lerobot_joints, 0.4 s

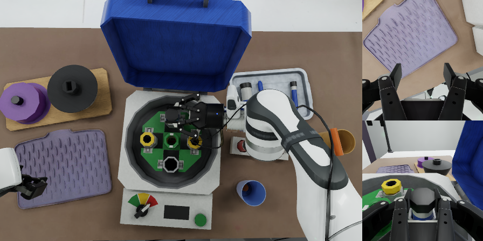R joints 29 22 -9 -112 100 116 -132, 571 29 154, 7 97 -24, 100 -7 -1, 41. L joints -8 -29 -2 -129 -1 101 19, 400 359 272, -1 0 -100, -44 -90 0, 65. Camera 444 9 851, 16 -2 -99, 0 -100 2
{"right_j1.pos": 29.1, "right_j2.pos": 21.8, "right_j3.pos": -9.4, "right_j4.pos": -112.5, "right_j5.pos": 100.1, "right_j6.pos": 115.8, "right_j7.pos": -132.3, "right_grip.pos": 47, "left_j1.pos": -8.3, "left_j2.pos": -28.8, "left_j3.pos": -2.1, "left_j4.pos": -129.4, "left_j5.pos": -0.9, "left_j6.pos": 101.0, "left_j7.pos": 19.3, "left_grip.pos": 74}

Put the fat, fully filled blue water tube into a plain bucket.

{"right_j1.pos": 28.7, "right_j2.pos": 21.8, "right_j3.pos": -9.5, "right_j4.pos": -112.9, "right_j5.pos": 100.2, "right_j6.pos": 115.0, "right_j7.pos": -132.8, "right_grip.pos": 1, "left_j1.pos": -8.3, "left_j2.pos": -28.8, "left_j3.pos": -2.1, "left_j4.pos": -129.4, "left_j5.pos": -0.9, "left_j6.pos": 101.0, "left_j7.pos": 19.3, "left_grip.pos": 74}
